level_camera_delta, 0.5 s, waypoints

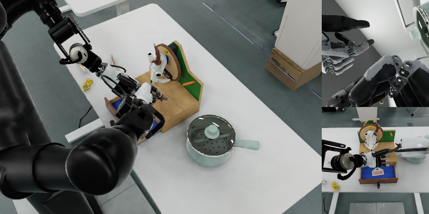R -29 784 549, 9 100 0, -36 3 93, 32, tips -67 132 180, -67 178 195, -65 125 143, -84 131 130, -103 137 119. L -46 778 623, 86 -20 -47, 37 88 31, 12, tips 38 119 194, 42 165 208, 45 124 154, 66 127 145, 87 134 139. Camera 998, 0 81 59, 100 0 0

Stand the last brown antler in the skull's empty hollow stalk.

R444577477499471511506t500500500i500500500 L457409526544550498488t500500500i500500500
